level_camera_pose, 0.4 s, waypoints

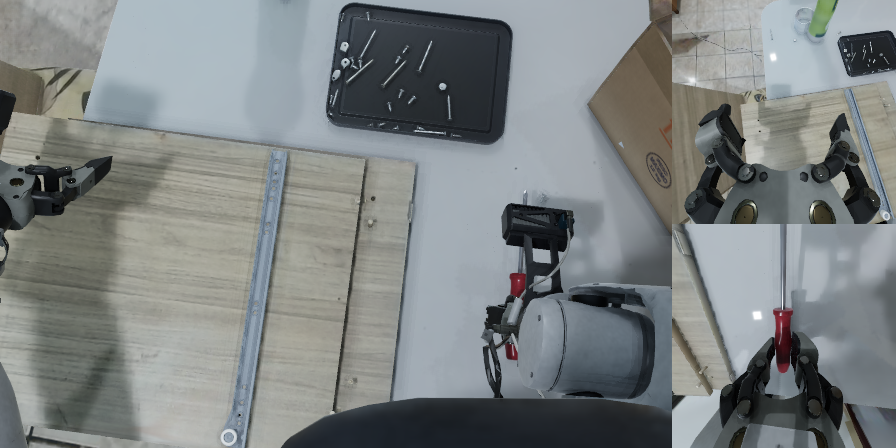R 206 942 118, -2 97 25, 99 5 -10, 23. L -291 809 278, 26 59 76, 95 -4 -30, 121. Camera 997, 0 97 23, 100 0 0
R551736279498597525599505490023 L427702319526559576595496470121

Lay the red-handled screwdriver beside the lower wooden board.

R541737256503597524600499494008
